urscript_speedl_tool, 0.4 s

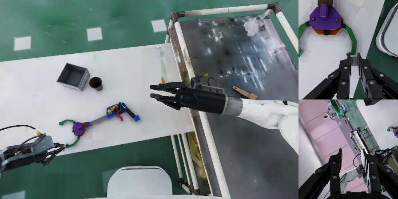R 41 499 199, -95 18 25, 4 88 -48, 35. L -374 745 4, 31 93 19, 48 2 -88, 12. Camera 809, 5 95 32, 100 -5 0

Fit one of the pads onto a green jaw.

speedl(in_tool([0.000, 0.000, 0.000, 0.00, 0.00, 0.00]), a=5) # right
rq_move(164) # right
speedl(in_tool([-0.018, 0.002, 0.013, 0.03, 0.00, 0.01]), a=5) # left
rq_move(255) # left
